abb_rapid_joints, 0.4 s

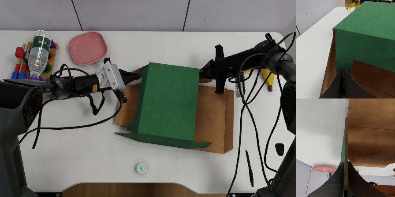R joints -3 122 -78 53 60 58, 411 -180 79, 8 70 -71, -100 8 -3, 2. L joints -12 128 -59 67 -56 -25, 407 36 75, 35 -87 -34, -93 -38 1, 0. Camera -5 2 856, 39 -1 -92, 0 -100 1
T_ROB_R: MoveAbsJ [-3.3,121.8,-78.1,53.1,60.3,57.8], vmax, fine, tool0;
T_ROB_R: g_MoveTo 2.5;
T_ROB_L: MoveAbsJ [-11.6,127.5,-59.4,67.3,-56.4,-25.0], vmax, fine, tool0;
T_ROB_L: g_MoveTo 0.0;

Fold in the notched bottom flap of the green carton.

T_ROB_R: MoveAbsJ [-3.2,121.9,-77.3,53.2,59.1,57.9], vmax, fine, tool0;
T_ROB_R: g_MoveTo 0.0;
T_ROB_L: MoveAbsJ [-20.1,130.2,-61.9,59.3,-52.9,-22.9], vmax, fine, tool0;
